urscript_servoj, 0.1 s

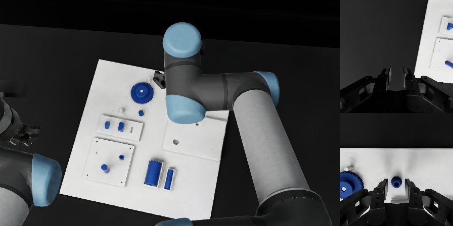R joints -173 -53 88 -126 -90 15, 659 -37 45, 1 0 -100, -13 -99 0, 31. L joints -189 -89 118 -119 -90 -9, 470 311 165, 0 0 -100, 0 -100 0, 21. Camera 248 -43 1069, 32 2 -95, 8 -100 0
servoj([-3.0239, -0.9210, 1.5349, -2.1934, -1.5756, 0.2532]) # right
rq_move(163) # right
servoj([-3.3024, -1.5462, 2.0521, -2.0791, -1.5692, -0.1564]) # left
rq_move(193) # left

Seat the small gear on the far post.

servoj([-3.0236, -0.9144, 1.5373, -2.1949, -1.5756, 0.2534]) # right
